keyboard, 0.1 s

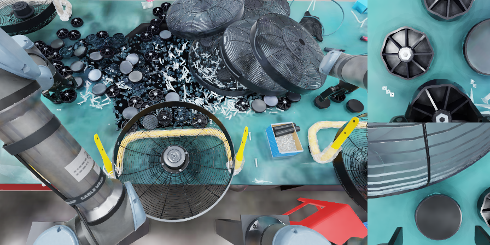R 669 756 480, -2 100 3, 95 1 31, 87. L -540 775 498, 0 100 0, 71 0 70, 64. Camera 819, 0 91 42, 100 0 0

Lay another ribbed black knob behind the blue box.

R> a9 r25 s1 i2 e3 j1 L> d9 r23 w2 k1 e4 l2 x40
